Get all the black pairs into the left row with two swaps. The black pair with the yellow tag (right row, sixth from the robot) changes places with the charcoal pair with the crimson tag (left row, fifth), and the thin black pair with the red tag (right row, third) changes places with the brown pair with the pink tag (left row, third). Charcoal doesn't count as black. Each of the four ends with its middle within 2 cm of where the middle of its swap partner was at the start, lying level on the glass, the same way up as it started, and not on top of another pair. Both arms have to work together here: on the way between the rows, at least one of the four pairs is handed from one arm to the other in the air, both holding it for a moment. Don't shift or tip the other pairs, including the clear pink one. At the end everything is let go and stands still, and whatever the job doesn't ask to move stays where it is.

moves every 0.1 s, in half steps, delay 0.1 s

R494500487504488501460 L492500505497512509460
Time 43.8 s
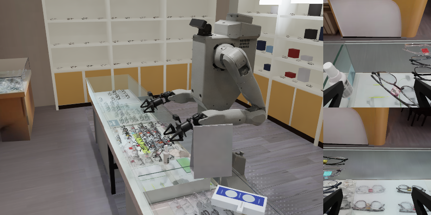C520 R462686758412537471467497594089e613674807 L507685638414537465464503593090e654674700

R491504471506476502460 L483500506491522520460
R485502465509470505464 L481504506485528522460
R483500466509470505485 L485512501483528517472
R484502462511468504500 L482508504483528517488
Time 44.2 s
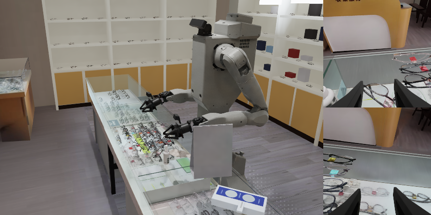C520 R460686754416536459454493588041e607675814 L503683642405522477478504597034e656673694

R483504466512470502500 L477504504483528517500
R483504466514470503500 L473504505481528516500
R483504466514472503500 L470500506479528518500
R483506464516472502500 L468500505476528514500
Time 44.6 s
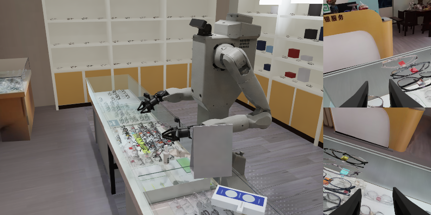C520 R457686747425538445437486576040e595675824 L499685645400508495496513599026e656673683

R483506466516472502500 L468504507474528512500
R483506466517472500500 L463504508473528509500
R481508470517474500500 L462502505472528507500
R480506467517474500500 L459502506470526502500
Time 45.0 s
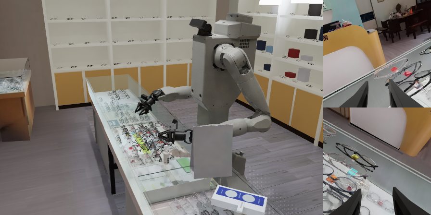C520 R454687739437544436423479561040e580675831 L493686649401501515514529595026e652674671

R481508465520474499500 L459502506468526499500
R480508467520474499500 L456504509469524493500
R477504470520474499500 L457504507468522488500
R479506471520476497500 L456504505470520483500
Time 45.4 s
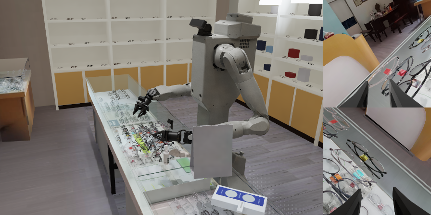C520 R451689732450553431413474542040e564672836 L486688654406509532532546582026e644674658

R477508470520476497500 L456504503473518480500
R477506470518478496500 L459506502476514474500
R476508472521478495500 L461504503479514471500
R476506472522478493500 L461502501481512470500
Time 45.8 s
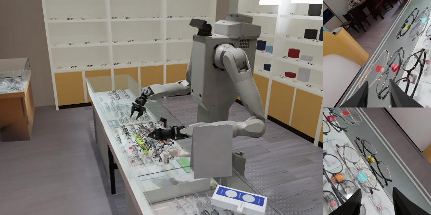C520 R448691725465563431407473523040e547669836 L480692658414531541552551569026e634673647

R477506470520478492500 L460500498483512470500
R472504471520480492500 L461498496486510469500
R472506471520480492500 L463500495486508467500
R474506471521480491500 L464500493489508466500
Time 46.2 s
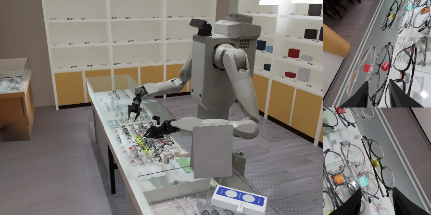C520 R446693719480574436403478505040e530665833 L475695662429554545570542558026e622672638

R474506471521480491500 L466498494491508467500
R474506471521480491500 L465496491493506468500
R475506469519480488500 L465496491493506468500
R476506468519480488500 L467498492495506466500
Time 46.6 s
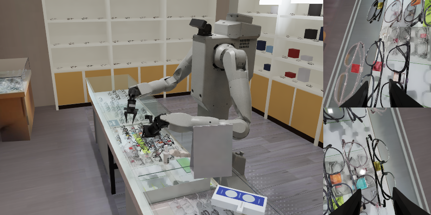C520 R443696715495584446402486488040e515659826 L471697664450572547583525550026e606669632

R478504462517480487500 L465496491498506465500
R480504463516482487500 L464496493500504466500
R481504465516484487500 L466494494501504468500
R487504476510488491500 L471490498501502481500
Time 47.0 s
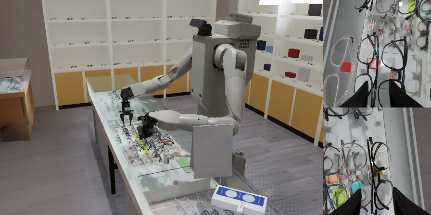C520 R439698709511590457403499474040e504654816 L468700664473583549589502545026e591665628

R493508485503494497500 L481498495
R502516494 L489510490
R506528502 L498518495
R508530501 L500522496
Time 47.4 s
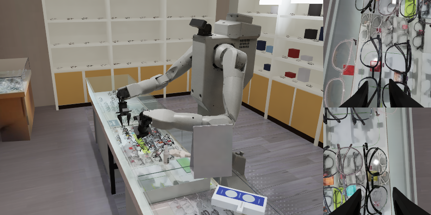C520 R437698706515590459405502470041e499652811 L465700664479584549590497544026e584663628

R508528501 L499518497
R507526498 L497518497
R510524497 L497516497
R510518497 L497510497
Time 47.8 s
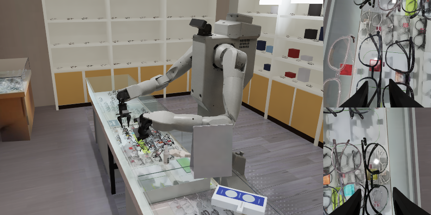C520 R437701707515590460405502470041e500653811 L465703664479584549589497544026e585664628

R510512497 L497504497
R507510498 L497502497
R508508496 L497500497
R507506498
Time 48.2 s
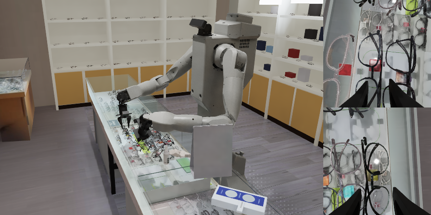C520 R437702707515590460405502470041e500653811 L465704664479585549589497545026e585664629

R504504500
hold
hold
hold
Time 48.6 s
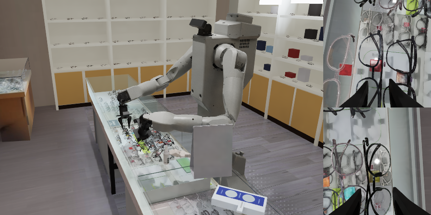C520 R438703707515590460405503470041e501654810 L465704664478585549589497545026e585664629

L495506496
L493512491
L492528493
L497540497
L496540500500500500496
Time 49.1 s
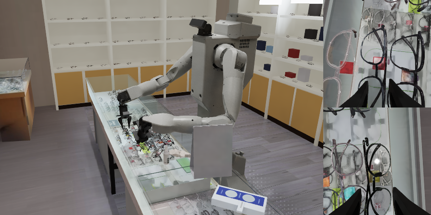C520 R438703707515590460405503470041e501654810 L464708662478585549589497545026e584664630

L495538502
L504524484
L513512464
L527510439
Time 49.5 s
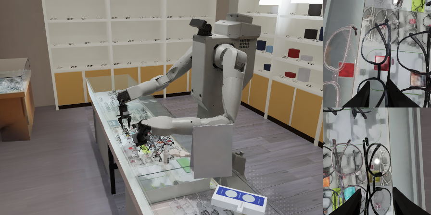C520 R438703707515590460405503470041e501654810 L463711662477584550590498544022e584665631

L535512423
L531512435
R502524501500502500500 L529512438
R504542501 L530512447
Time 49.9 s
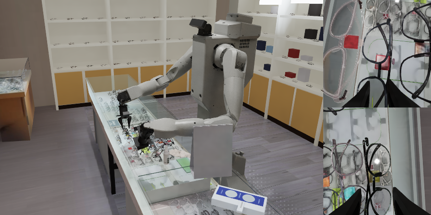C520 R438703707515590460405503470041e501654810 L466711650476584549589499545022e587663627

R508546503 L529512449
R493528495 L523500466
R476510489 L516490480
R471498487 L510486495
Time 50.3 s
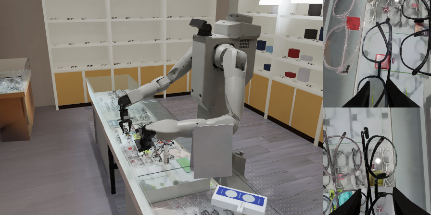C520 R438712708516591461404504471041e503656809 L469711644477584549589498545022e589662624

R481488489499500502519 L499488504499510497537
R494490493499498502519 L492490505500518500537
R499494497499498502512 L488490504500516500523
R499500497 L488492493499506502500
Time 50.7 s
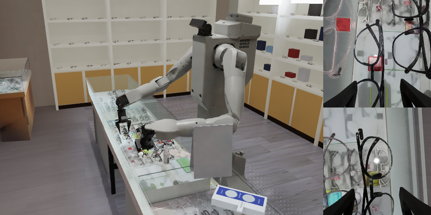C520 R435711706515591461404503471058e501655807 L470711645482584551592497538056e588661623

R499506497 L493504495
R501510498 L500514500
R501512498 L501516503
R501510498 L500508504
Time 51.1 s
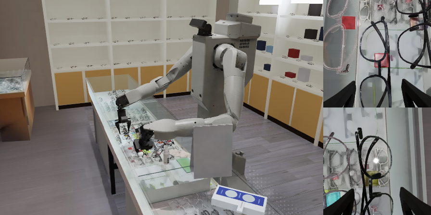C520 R435712706515591461405502470059e501655807 L469711644482584550593498537058e587660623

R501506496 L501504503
hold
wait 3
R501504496498498499500 L495508502501502498500
R503510497499496497500 L491516507501506498500
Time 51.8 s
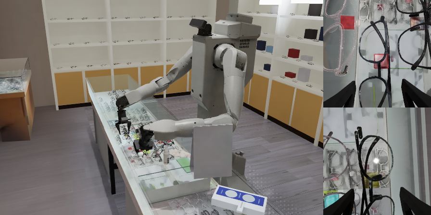C520 R435713706515591461405502470059e501655806 L469712644482584551593498537058e586660623

R503516497 L491520507
R500500500 L500500500500500500500
R500500500 L500500500
L498494499
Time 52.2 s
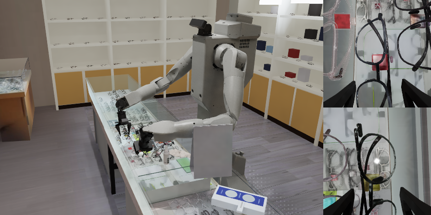C520 R435715706516591461405503468059e502656805 L469714645484584551594497534058e585661624

L497492497
L498492495
L497496497
L499496497
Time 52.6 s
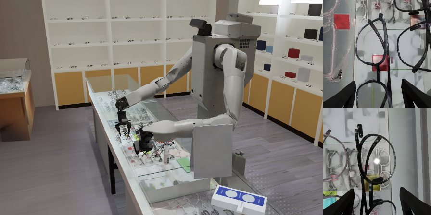C520 R435715706516591461405503468059e502656805 L469714645484584551594496535058e585661624

L494498498
L489502496499502502500
L490504498
L492506499
R502506501 L496508500
R502512501499500502500 L497510501
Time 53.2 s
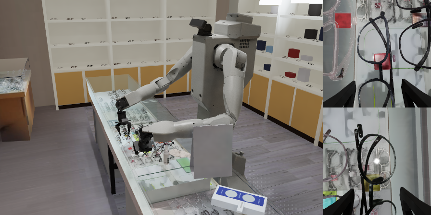C520 R435715706516591461405503468059e502656805 L468715644484584551594497534058e585661624

R502510501499500502495 L497510501499498502495
R504508501502500501495 L496508500499498502495
R502506501502500501495 L497506501500498500495
R500506500501500503495 L499506502500500500495
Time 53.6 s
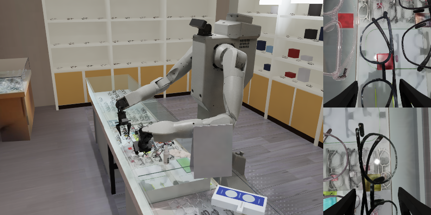C520 R436715706517590460405503468054e502656805 L468715644483584551594498535052e585661624

R500506500501500503495 L501506503500500500495
R498506499501500503495 L503506503501500498495
R498506499501502503495 L503506503501500498495
R498506499501502503495 L503504503501500498495
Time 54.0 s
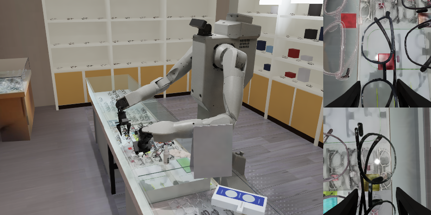C520 R436715706517590461405504468048e502656805 L467715644482584551594499535045e585661624

R498506499499500502495 L505504504501502498495
R497506501499500502495 L505504504501502498495
R497506501499500502495 L505504504501500498495
R497506501501502503495 L505504504499500497507
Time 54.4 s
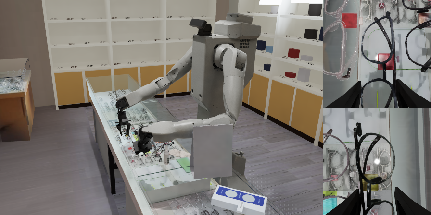C520 R436715706517590461405503467045e502656805 L467715644482584551593499536044e584661624

R497484501501502503507 L503482503
R496462499 L501460503
R500430500496498511500 L501428498496502511500
R499410502491498520500 L490402492492500527500
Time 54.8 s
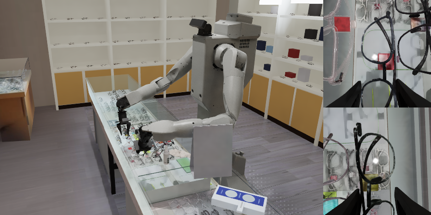C520 R436712705514591461405501468045e502656806 L468713647485585551594496534044e585661624

R497434508493500514500 L494426483492498523500
R498476510 L499470480495496509500
R504504508 L499498491
R508504503 L498496495
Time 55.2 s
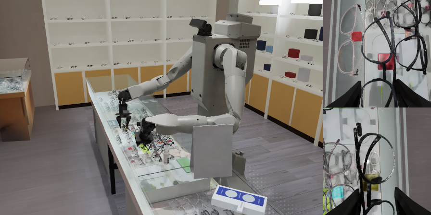C520 R434701706506590457406491468045e502654812 L468702645476584548594507534044e589659621

R506500500 L493490495
L490488492
L492490493
L495492496
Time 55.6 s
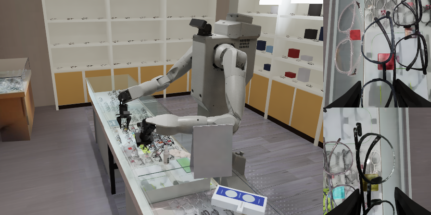C520 R435702706506590457405492468045e502654812 L468703645476585548594507535044e590659621

L499496497
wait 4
R514498473499498504500 L523498513500500504500
R530498447498498506500 L546496525500498506500
R531498450 L548504526
R540500444497494503500 L558516521498498499500
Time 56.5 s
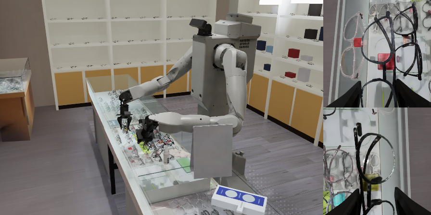C520 R438701701505590457406490468045e502655810 L470699648471583548593512536044e595660621

R535500445498496506500 L559508524497496503500
R532500443498498506500 L562500527498498506500
R536496437496496505500 L561508527499500504500
R543496430496496505500 L557508525499498504500
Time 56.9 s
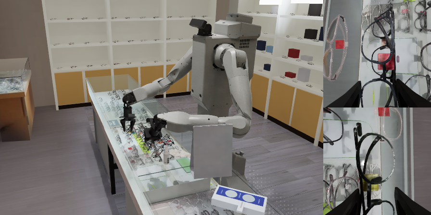C520 R444702691503590456407487466045e504658804 L480699653467582546591516537044e606661620

R538498437498496506500 L550504521
R538498437498496506500 L532504512
R539496435498496506500 L512506502
R533494440496496505500
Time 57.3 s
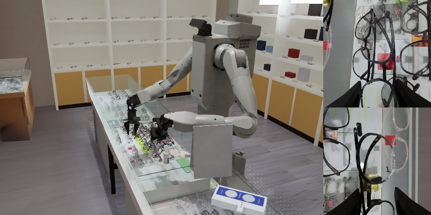C520 R451702680501590456408484464045e505660798 L488700657466582546591517538044e614661620

R535494440496496505500
R528496448
R524496453499498504500
R521496461
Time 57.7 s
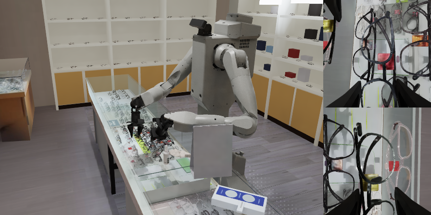C520 R458702670500589454409481463045e507662791 L488700657466582546591517538044e614661620

R512496473497498503500
R502506488
R499516497
R497520501e515510493
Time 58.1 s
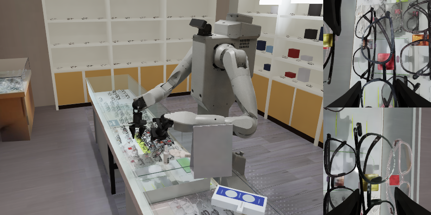C520 R460701665499588453410479462045e507663788 L488700657466582545591517538044e614661620

R500520500e516512491
R503520497
R505518498
R503516499
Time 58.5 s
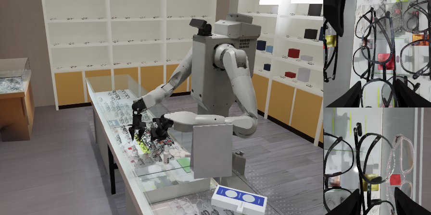C520 R459705665499588453410478462045e509664787 L488700657466582545591517538044e614661620

R501510498
R501506498
hold
hold
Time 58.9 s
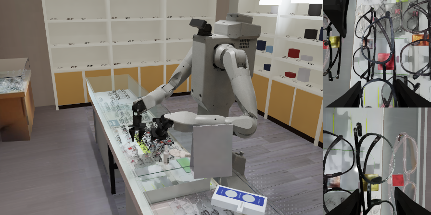C520 R459706665499588453410479462045e510664787 L488700657466582545591517538044e614661620

R501512498500502500500
R501522498
R503526499
R504522501
R502516501499502502500
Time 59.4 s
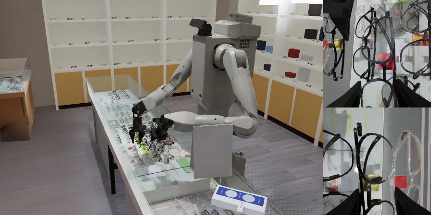C520 R460710665498588453409479463045e511665786 L488700657466582545591517538044e614661620

R500512500
R503514499501500496500
R500514500503500492500
R498510499
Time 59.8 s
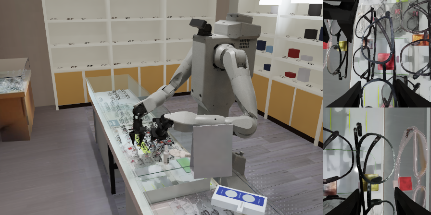C520 R460713665499589454409480464045e512666786 L488700657466582545591517538044e614661620

R498502499501500498514
R498500499500500500506
hold
hold
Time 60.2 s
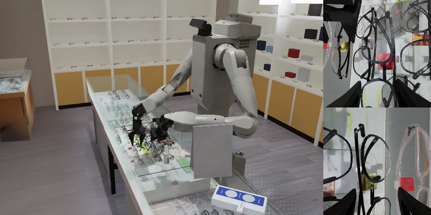C520 R459714665499589454409481464053e512666785 L488700657466582545591517538044e614661620

hold
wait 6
R500482500
R498464499
R498442499
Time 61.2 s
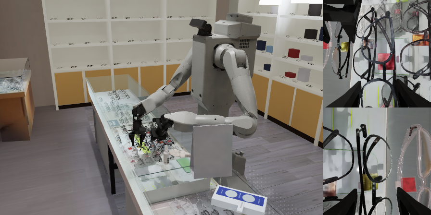C520 R460713665501589454409482464051e512666785 L488700657466582545591517538044e614661620

R494428498
R479444528491500495513
R465466555482500485513
R457490570484502486508
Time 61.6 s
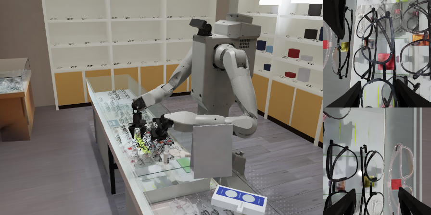C520 R460699664505586449409483463059e509664787 L488700657466582545591517538044e614661620

R465508579487502484500
R477502568482500480500
R479496558483500483500
R472494560484500486500 L475500516501500498500
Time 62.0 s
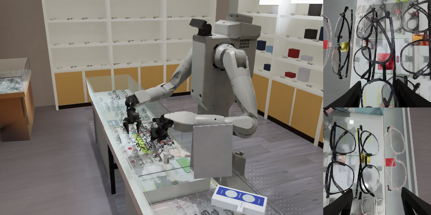C520 R453697677514577438407489465063e511665797 L488700657466582545591517538044e613661620

R466494569481500482500 L448500530502502494500
R466492562483502483500 L439494533502502494500
R470500564487502484500 L431488543505502498500
R477496556484500486500 L435492542504504495500
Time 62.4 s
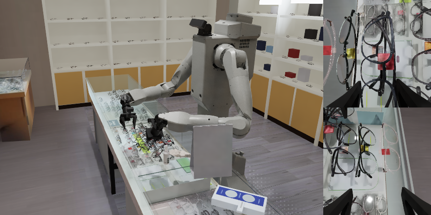C520 R447694689522566428406495466063e512664803 L480701660469584546592513538044e604663622

R475494557484500486500 L431498543505502493500
R484500539491502490500 L452494531
R493510514 L450490533503502497500
R505516491 L446496538503504492500
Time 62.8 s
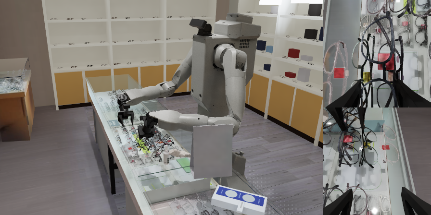C520 R443693697528557423406500466063e513664806 L469700667473583548593509537044e591664627

R509516480 L437500539503502491500
R509512482 L446488536
R503506492 L460488534503504497500
L469498527502504494500
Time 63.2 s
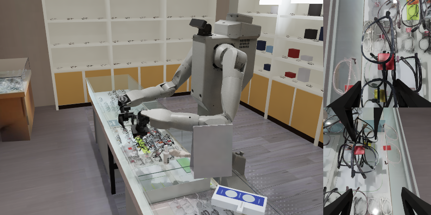C520 R445695694528557423406501466063e513665805 L460700672477584549593505536044e580664631

R497502503 L470504523
R497502503 L470498519
L477496521503502499500
L483498522
